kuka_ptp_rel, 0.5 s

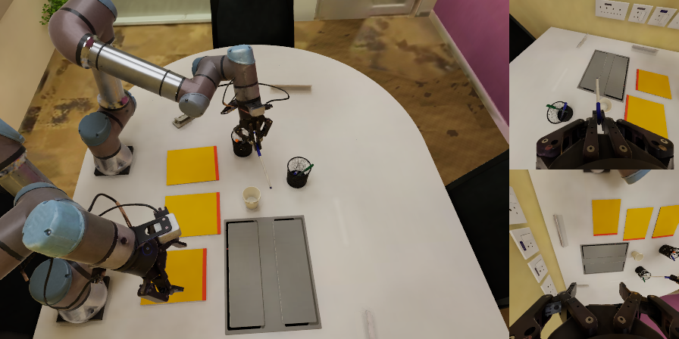R joints 49 -121 107 -95 -70 -33, 402 -331 434, 47 5 -88, 4 100 8, 88. L joints 71 -81 97 -123 -111 -129, 593 119 272, 13 -41 -90, -95 -31 0, 10. Camera 547 -559 1142, 3 56 -83, 100 -6 0

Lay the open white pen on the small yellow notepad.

R: PTP_REL {A1 10.21, A2 12.35, A3 -7.95, A4 1.07, A5 1.45, A6 24.08}
L: GRIP(0.0)
